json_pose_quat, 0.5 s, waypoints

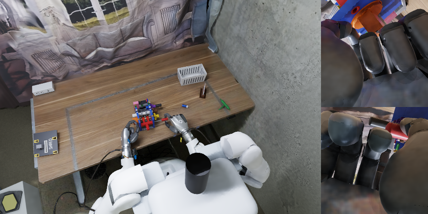R 431 -94 69, 72 31 -62, -70 29 -66, 12, tips -44 -155 228, -44 -177 229, -8 -128 156, 13 -124 144, 20 -139 139. L 449 85 97, 44 -90 -6, 90 44 -1, 0, tips -43 167 216, -45 171 217, -16 144 139, 0 148 130, 17 150 127. Camera -195 170 1238, 52 -19 -83, -34 -94 0
{"right": {"position": [0.431, -0.094, 0.069], "rotation": [0.417, -0.582, 0.687, -0.124], "gripper": 0.012, "thumb": [-0.044, -0.155, 0.228], "index": [-0.044, -0.177, 0.229], "middle": [-0.008, -0.128, 0.156], "ring": [0.013, -0.124, 0.144], "little": [0.020, -0.139, 0.139]}, "left": {"position": [0.449, 0.085, 0.097], "rotation": [0.579, 0.383, 0.621, -0.364], "gripper": 0.000, "thumb": [-0.043, 0.167, 0.216], "index": [-0.045, 0.171, 0.217], "middle": [-0.016, 0.144, 0.139], "ring": [0.000, 0.148, 0.130], "little": [0.017, 0.150, 0.127]}}

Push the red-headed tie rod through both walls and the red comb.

{"right": {"position": [0.432, -0.079, 0.069], "rotation": [0.416, -0.584, 0.686, -0.124], "gripper": 0.000, "thumb": [-0.045, -0.154, 0.229]}, "left": {"position": [0.448, 0.084, 0.098], "rotation": [0.578, 0.385, 0.620, -0.365]}}
